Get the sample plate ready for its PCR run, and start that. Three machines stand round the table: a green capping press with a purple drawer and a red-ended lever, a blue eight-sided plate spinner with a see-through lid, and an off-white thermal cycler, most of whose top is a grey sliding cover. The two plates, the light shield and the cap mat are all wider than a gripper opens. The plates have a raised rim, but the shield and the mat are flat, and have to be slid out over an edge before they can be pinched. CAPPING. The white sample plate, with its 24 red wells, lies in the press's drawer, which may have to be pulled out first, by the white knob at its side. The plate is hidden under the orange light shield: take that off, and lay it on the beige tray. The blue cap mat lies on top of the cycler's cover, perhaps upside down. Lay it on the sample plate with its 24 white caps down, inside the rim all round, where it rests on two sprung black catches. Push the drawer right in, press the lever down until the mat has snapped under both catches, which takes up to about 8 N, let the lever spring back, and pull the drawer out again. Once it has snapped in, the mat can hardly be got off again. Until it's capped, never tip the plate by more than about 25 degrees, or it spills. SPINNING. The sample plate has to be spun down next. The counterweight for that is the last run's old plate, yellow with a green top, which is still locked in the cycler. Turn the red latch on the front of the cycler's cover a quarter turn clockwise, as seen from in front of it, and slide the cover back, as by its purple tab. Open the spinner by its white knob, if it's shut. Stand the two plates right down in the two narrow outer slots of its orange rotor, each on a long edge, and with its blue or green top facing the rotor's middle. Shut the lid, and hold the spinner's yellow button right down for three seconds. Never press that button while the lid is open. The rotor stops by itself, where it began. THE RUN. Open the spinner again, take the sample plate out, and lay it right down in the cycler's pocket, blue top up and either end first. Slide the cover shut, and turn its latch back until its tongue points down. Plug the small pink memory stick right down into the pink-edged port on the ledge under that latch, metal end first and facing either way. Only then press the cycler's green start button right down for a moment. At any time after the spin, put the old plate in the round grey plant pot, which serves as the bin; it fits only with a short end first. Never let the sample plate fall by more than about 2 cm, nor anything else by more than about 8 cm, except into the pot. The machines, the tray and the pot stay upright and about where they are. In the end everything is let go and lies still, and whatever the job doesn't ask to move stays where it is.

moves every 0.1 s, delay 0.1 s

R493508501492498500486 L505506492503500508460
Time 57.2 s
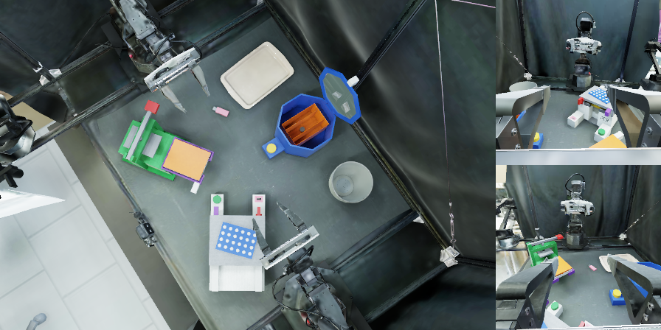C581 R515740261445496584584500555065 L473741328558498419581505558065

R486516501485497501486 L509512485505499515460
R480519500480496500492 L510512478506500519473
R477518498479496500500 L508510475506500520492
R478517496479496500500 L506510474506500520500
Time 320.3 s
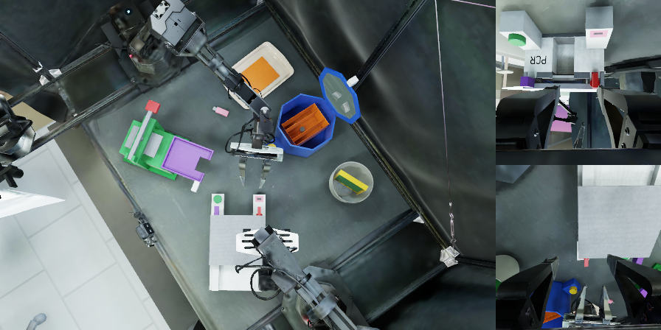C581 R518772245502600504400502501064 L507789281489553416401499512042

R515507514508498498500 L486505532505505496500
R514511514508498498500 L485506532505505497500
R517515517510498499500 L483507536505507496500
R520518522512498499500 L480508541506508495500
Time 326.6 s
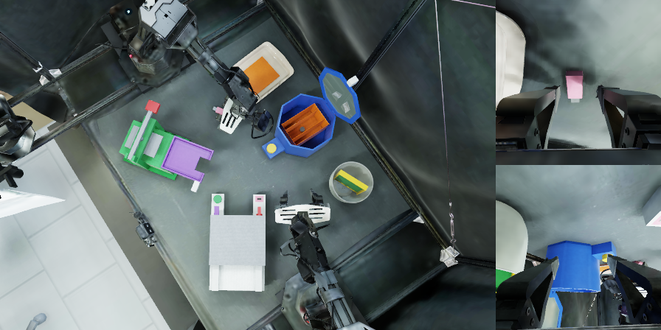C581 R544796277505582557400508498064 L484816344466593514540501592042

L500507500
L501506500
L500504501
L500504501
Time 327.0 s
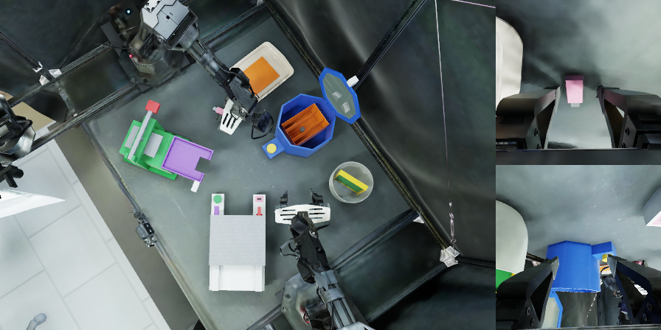C581 R544796277505582557400508498064 L484818344466593514540501592042

L500504500
L501504499
L501504499
L501504500
L501504500
L501504500
L500504500
L500504500
L500504500
L501504500
L501504500
L501504500
L501504500
L501504500500500500460
L500504500500500500460
L499503498499499500472
L498503496499500500483
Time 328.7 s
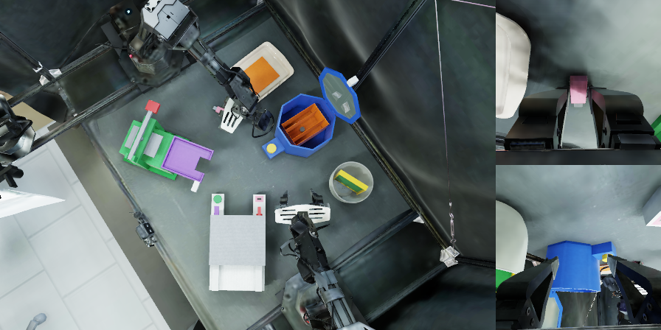C581 R544796277505582557400508498064 L485818346466593515540500592018

L499502496499500500483
L499502496499500500483
L498496496
L499488496
L498482496
L501476496
L504473495
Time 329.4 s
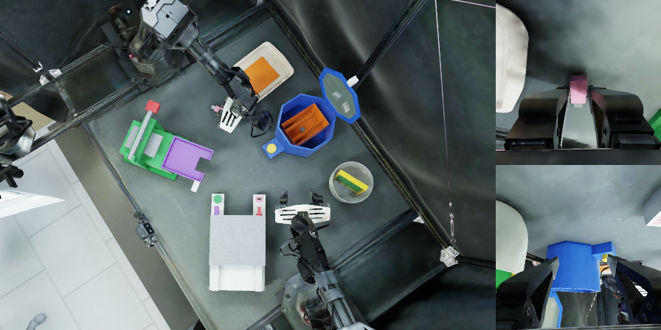C581 R544796277505582557400508498064 L483816346464592516540500592018

L505473494498500497490
L505480494498500497490
L505487494498500497490
L506491494498499497490
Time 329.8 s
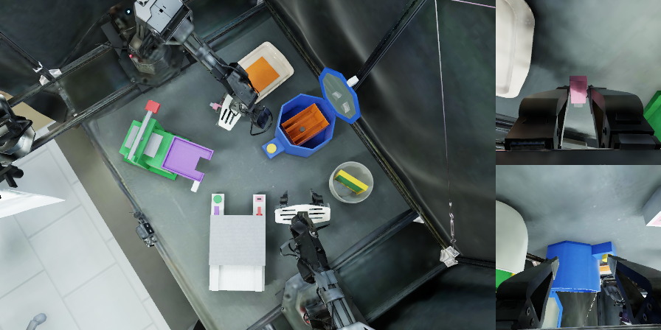C581 R544796277505582557400508498064 L483810346464592516540500591018

L506492494498499497490
L506492494498499497490
L506492494498499497490
L504494496
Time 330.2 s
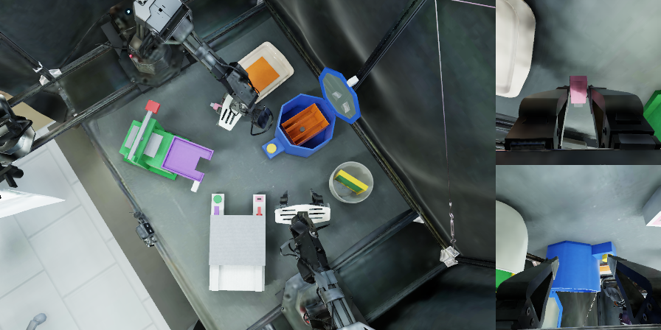C581 R544796277505582557400508498064 L484809346465592515540500592018

L502496497
L501498498
hold
hold
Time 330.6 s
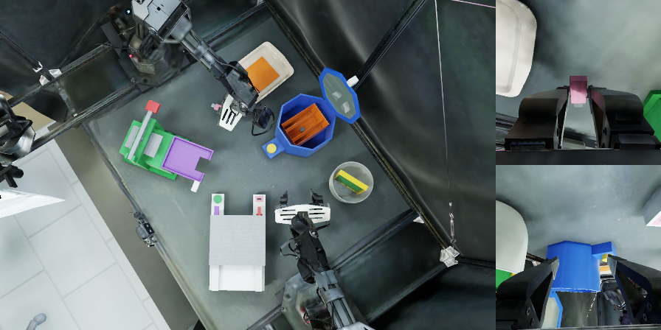C581 R544796277505582557400508498064 L484808345466593514540501592018

hold
L501493495494504496490
L503486489489508492490
L502481486485510490490
L499482486485511491490
L500484486485511491490
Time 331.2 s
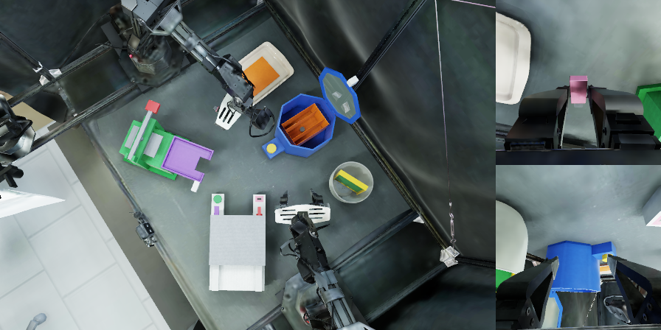C581 R544796277505582557400508498064 L486802340477597503548509587018

L501485485484511491490
L501486483484511491490
L502487483485511491490
L503489481485511490490
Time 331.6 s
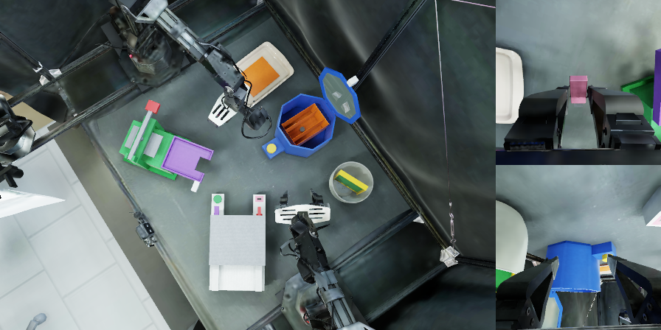C581 R544796277505582557400508498064 L488795334488598486561518577018

L503491480485511490490
L504492478484511490490
L505494477484511491490
L508496475484510491490
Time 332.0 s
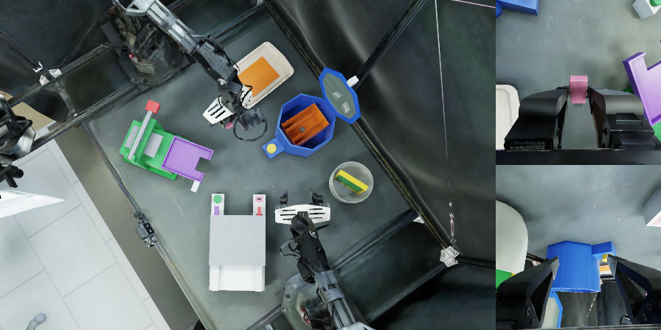C581 R544796277505582557400508498064 L490789326498594467574523563019

L509498475485510491490
L510500473485509491490
L511501472484509491490
L513505470485509491490
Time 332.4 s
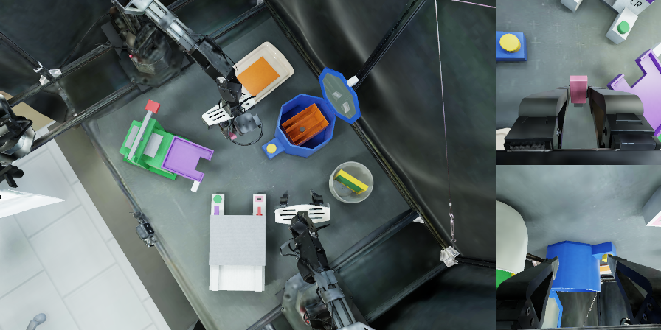C581 R544796277505582557400508498064 L493786316505586448586523546019

L514509470485509493490
L515512469486508493490
L515512469486507493490
L518511468486507493490
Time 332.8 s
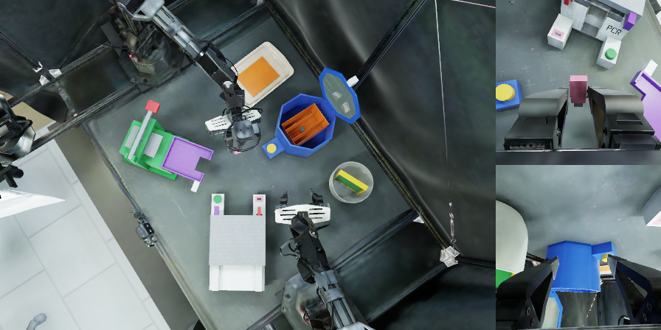C581 R544796277505582557400508498064 L497786304506573432594519529019

L519510466485507493490
L520510465485507493490
L521511463485507493490
L515509476490504497490
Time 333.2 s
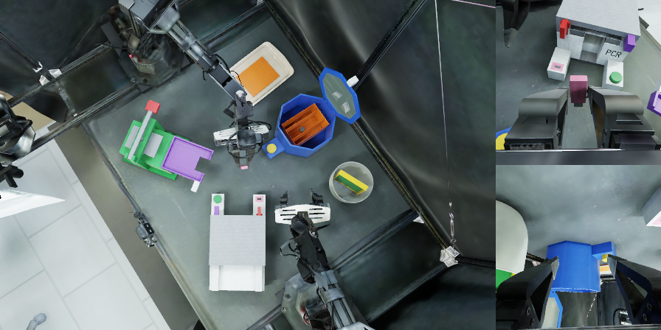C581 R544796277505582557400508498064 L503788292506559420598511515019

L514510475490505497490
L516511471489507494490
L514511475491505496490
L512511477491504497490
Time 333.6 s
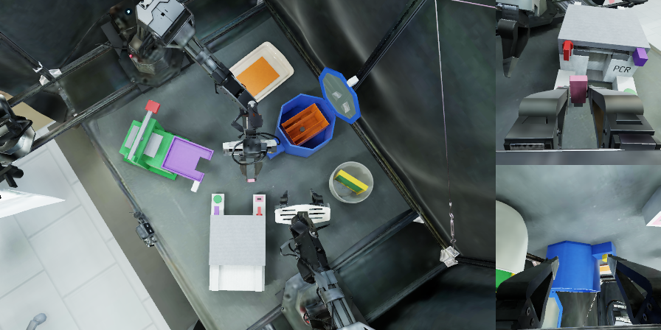C581 R544796277505582557400508498064 L509790283503548412600505506019

L511511479492504497490
L509511480493505497490
L505508487495503498490
L504510491497502499490
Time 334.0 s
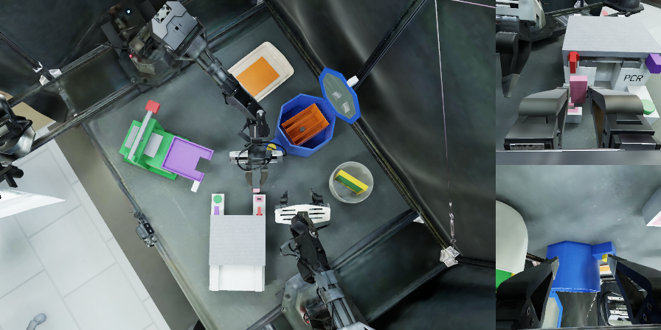C581 R544796277505582557400508498064 L512792276500540408600501501019

L504511492497501499490
L505511492
L504509493
L503510495
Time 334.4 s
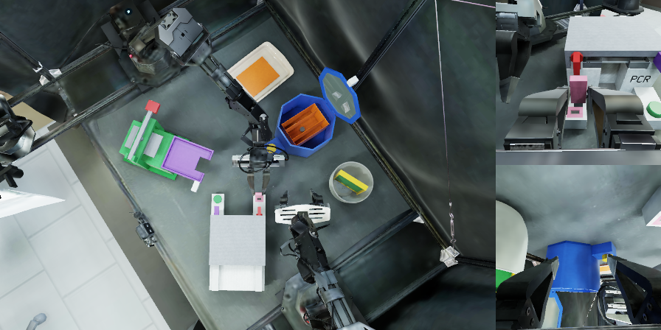C581 R544796277505582557400508498064 L514795274500538407600499499019

L502510496
L502511497
L502511497
L501509498
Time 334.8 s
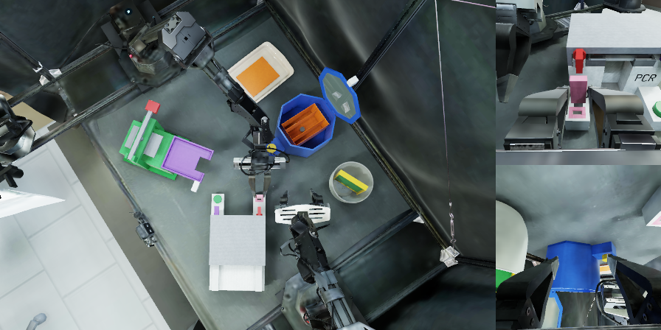C581 R544796277505582557400508498064 L515797273500537407600499499019

L500506498
L500505499
L500504499
L499504499
L499504499
L499503499
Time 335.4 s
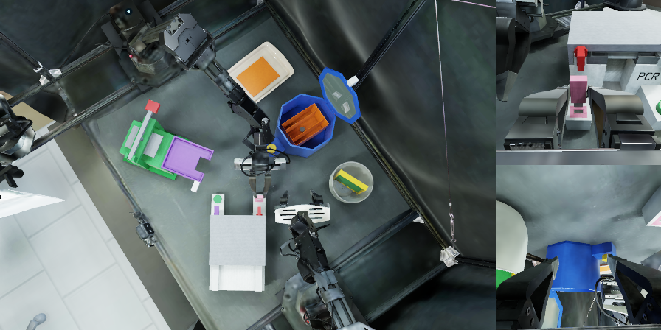C581 R544796277505582557400508498064 L515798272500537407600499499019

L500502500
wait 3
L500502500
L500504500
L500505500
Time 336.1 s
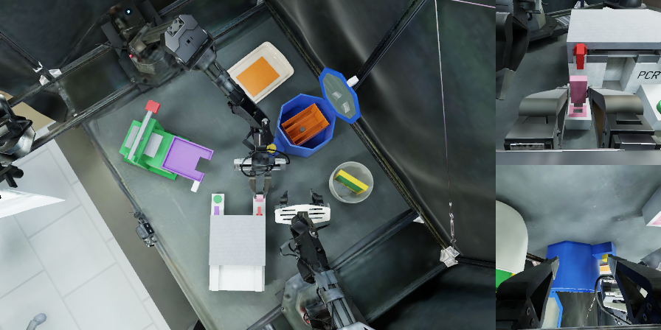C581 R544796277505582557400508498064 L515799272500537407600499499018

L501505500
L501504500
hold
L500501500
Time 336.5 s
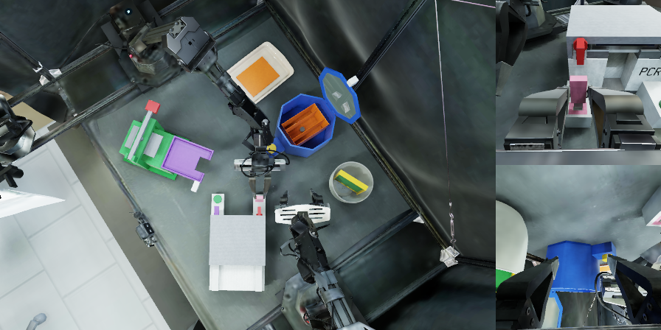C581 R544796277505582557400508498064 L515801272499537407600499499018

L501503500
L501505500
L501505500
L500505500
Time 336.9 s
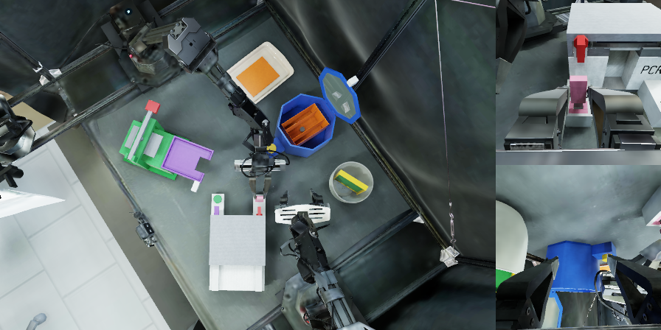C581 R544796277505582557400508498064 L515802272500537407600499499018

L500505501
L500503500
L500502501
hold
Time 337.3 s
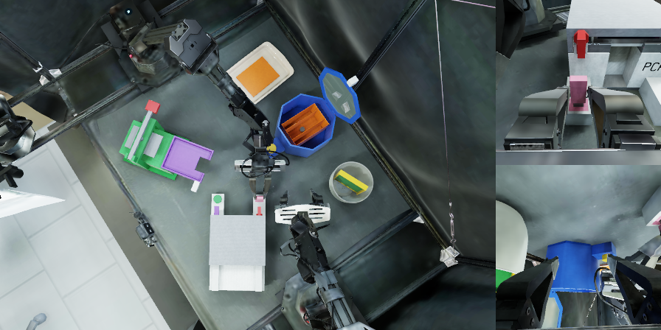C581 R544796277505582557400508498064 L515803272500537407600499499019

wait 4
L500503501
L500506501
L500508501
L500509501
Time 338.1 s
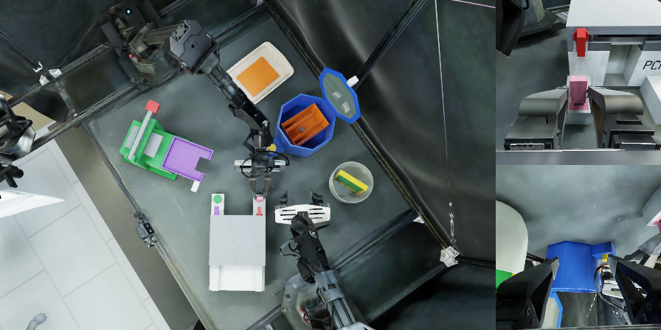C581 R544796277505582557400508498064 L515804272500537407600499499018

L500508501
L500507501
L501507501
L500507500
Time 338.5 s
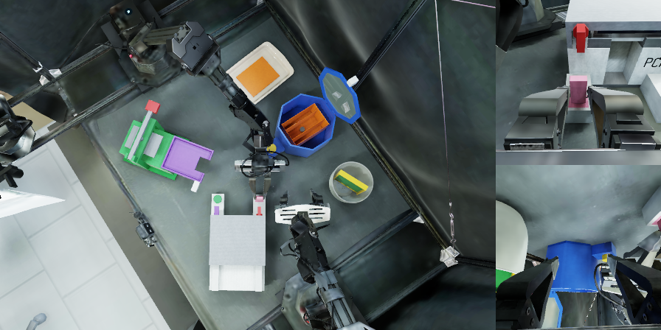C581 R544796277505582557400508498064 L515805272499536407600499499019

L500507501
L500507501
L500507501
L500507501
L500507501
L500507501
L500507501
L500507501
L500507501
L500507501
L500507501
L500505501
L500502501
L500502501501500500519
L499502501501500500519
L500501501501500500515
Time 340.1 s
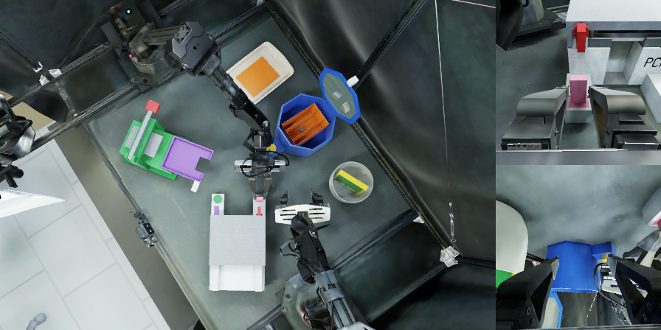C581 R544796277505582557400508498064 L515805272499536407600499499021

L499502501
hold
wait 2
L499497502
L499492504
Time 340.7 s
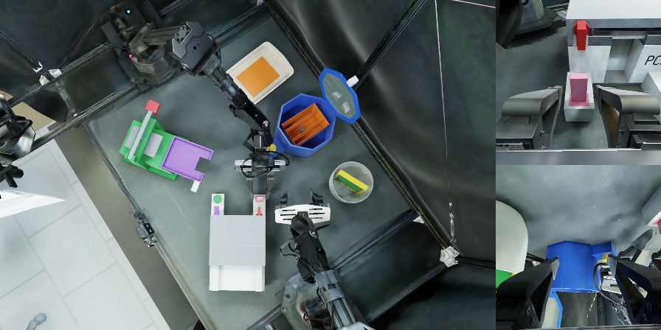C581 R544796277505582557400508498064 L515806272499537407600499499036

L500486506
L500481507
L499476509
L497474510
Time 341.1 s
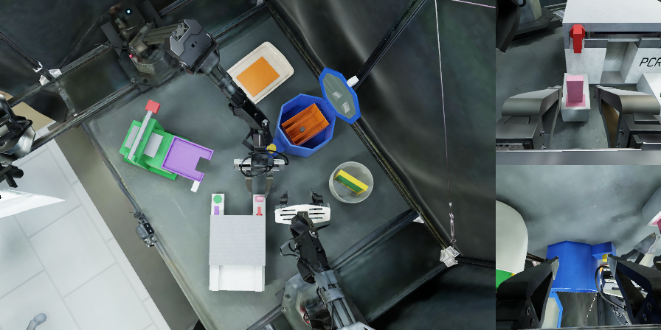C581 R544796277505582557400508498064 L514804273498538407600500498036

L492472509504502500500
L485473508508504501500
L479476506513505501464
L474479503516507500464
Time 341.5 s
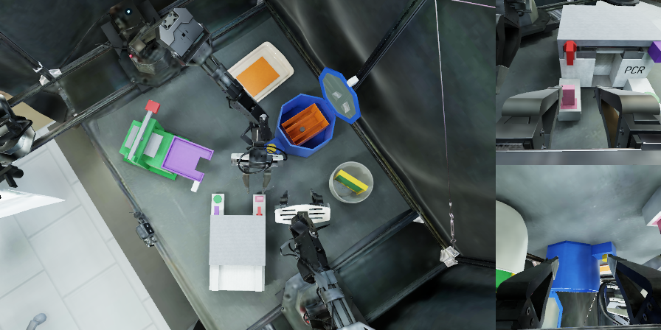C581 R544796277505582557400508498064 L512797276496542409600502496036

L470482500517509500478
L472482498517510499500
L474484498517510499500
L475487499517510499500
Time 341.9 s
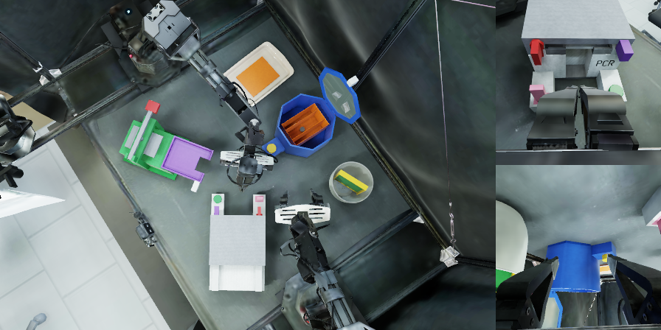C581 R544796277505582557400508498064 L500794277485562423599510488000

L474492499517510499500
L474496499517509499500
L475502497516509499500
L478506495514508499500
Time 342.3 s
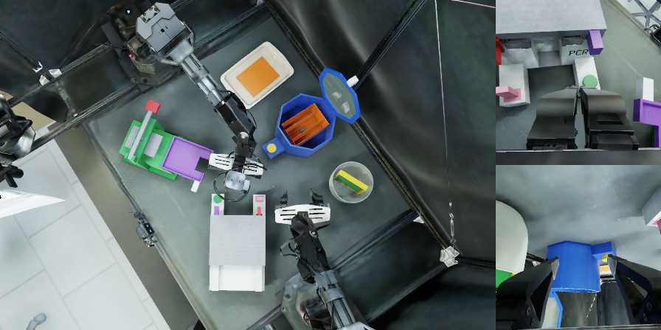C581 R544796277505582557400508498064 L491794277476576439597515481000

L486507495509505500500
L492510493504503500500
L497511493
L498511492
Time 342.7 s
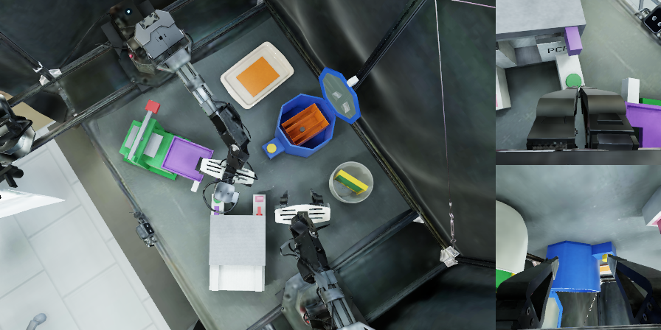C581 R544796277505582557400508498064 L484796276471583452595519476000

L497509491
L497507491500500499500
L497507492
L498507493
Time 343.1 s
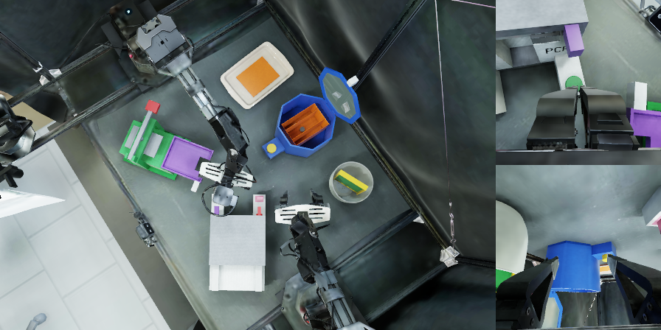C581 R544796277505582557400508498064 L483800274472583453595519476000

L499506493
L500506493
L499503494
L500500495
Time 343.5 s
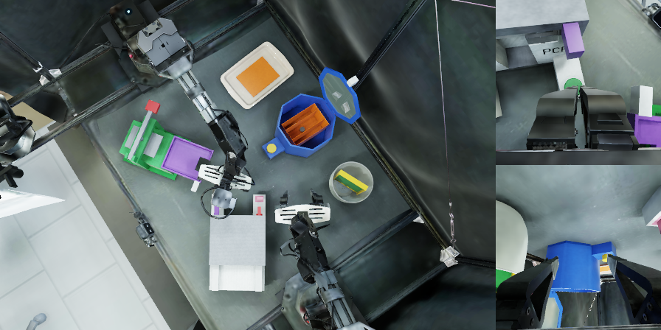C581 R544796277505582557400508498064 L482802273472584453595519476000

L500499496
L501498496
L501499496
L501498496
L501498497
hold
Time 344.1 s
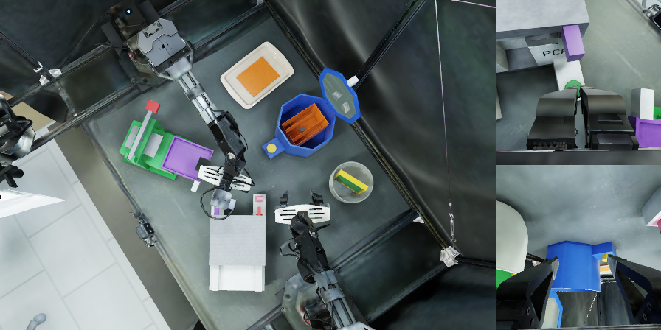C581 R544796277505582557400508498064 L482802273472583452595518476000

hold
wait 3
L500504498
L500508497
L500510497
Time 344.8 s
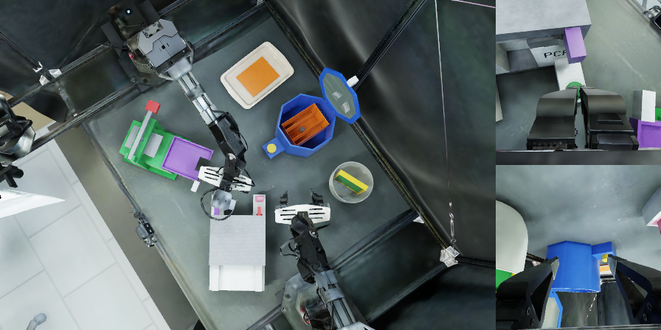C581 R544796277505582557400508498064 L482803272472583452595518476000

L500510498
L500507499
L500506500
L500507500
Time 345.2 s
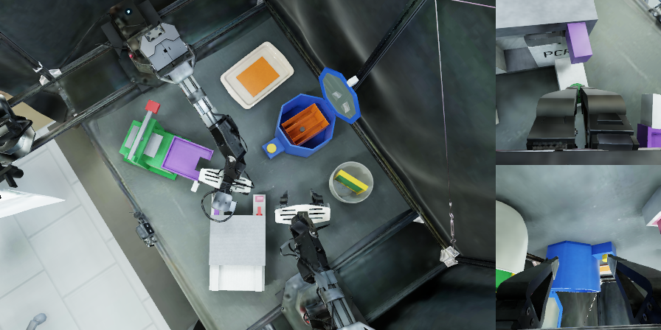C581 R544796277505582557400508498064 L482806271472583452596518477000

L499507501
L499508502
L499510502
L499509502
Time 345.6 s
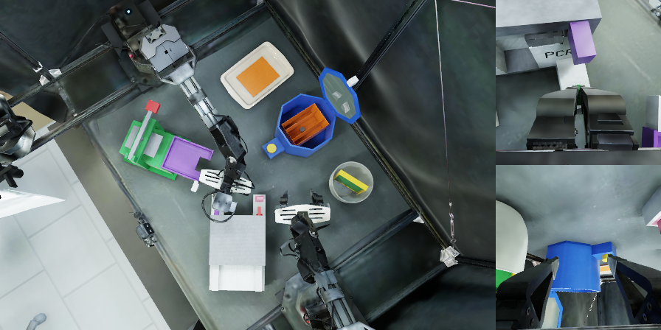C581 R544796277505582557400508498064 L483807270473583451596518477000

L498508503
L498506503
L498505503
L498506504
L499506504
L498505504
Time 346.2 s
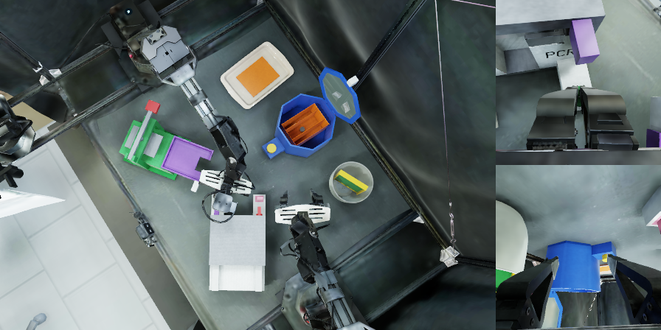C581 R544796277505582557400508498064 L483808270473583451596517476000

L498504504
L498504503
L499504503
L499503502
L499504503
L499504503
L498504503
L499504503
L498504503
L498504503
L499504503
L498504503
L499491503
L499479503
L499465509
L501450511
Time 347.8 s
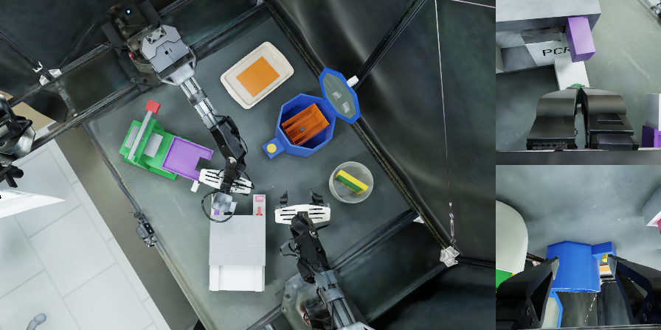C581 R544796277505582557400508498064 L482807272472584453595519476000

L500444521500501495540
L499442530500502492540
L496447543501504487540
L492452551503504484534
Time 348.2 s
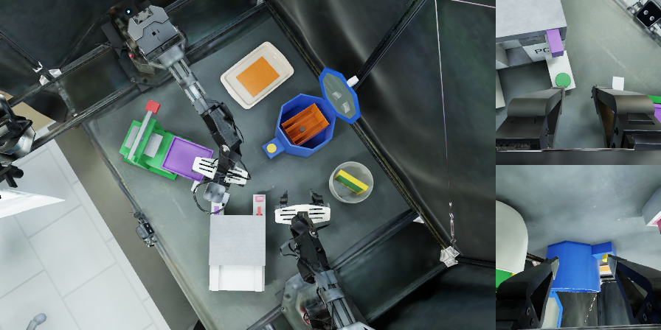C581 R544796277505582557400508498064 L479792279474586456595514472037

L490455555503505483521
L487457555504506482509
L485460555504506482500
L484461554504506482500
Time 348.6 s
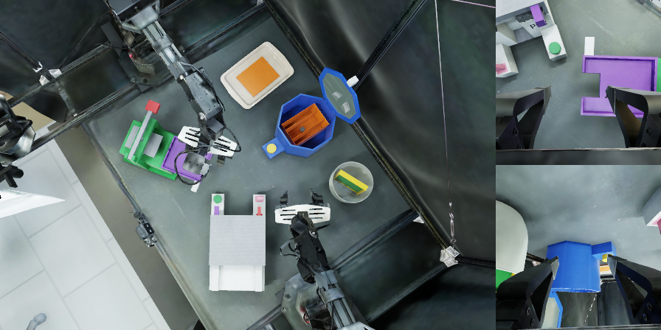C581 R544796277505582557400508498064 L476777298490592462594496466064

L485462554505506483500
L485463554505506483500
L485464555505506483500
L486464555505506483500
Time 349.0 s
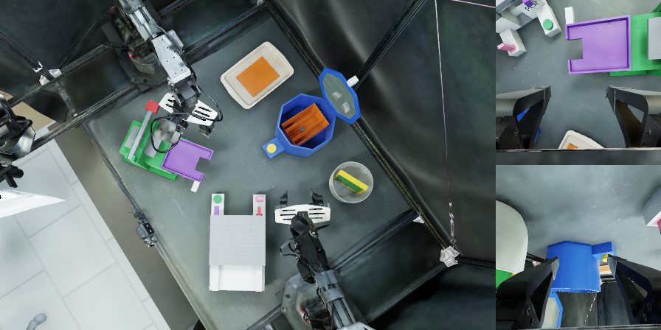C581 R544796277505582557400508498064 L470764317507594467587478456064

L491479536504503490500
L497492516502500496500
L501500505
L501501502
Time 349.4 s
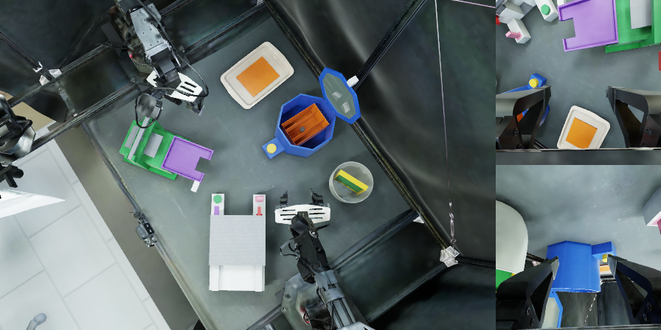C581 R544796277505582557400508498064 L467756328517594469582469452064

hold
hold
hold
hold
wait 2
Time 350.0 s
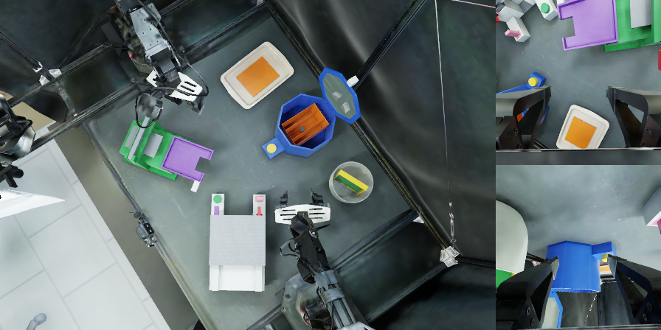C581 R544796277505582557400508498064 L467756329517594470582470452064

hold
hold
hold
hold
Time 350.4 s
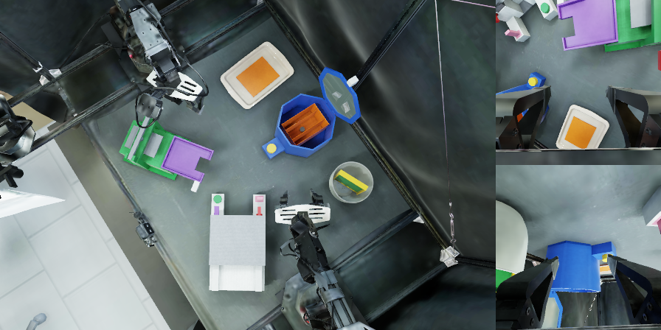C581 R544796277505582557400508498064 L467756329517594470582470452064

hold
hold
hold
hold
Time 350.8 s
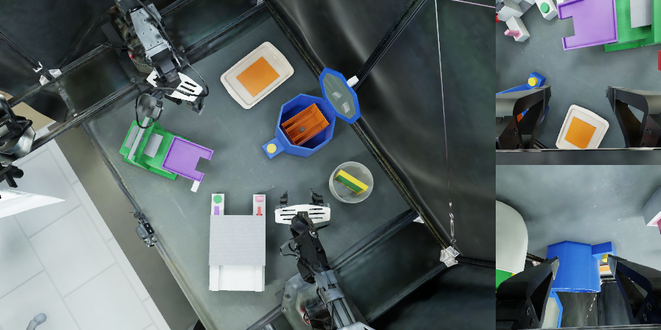C581 R544796277505582557400508498064 L467757329517594470582470452064

done
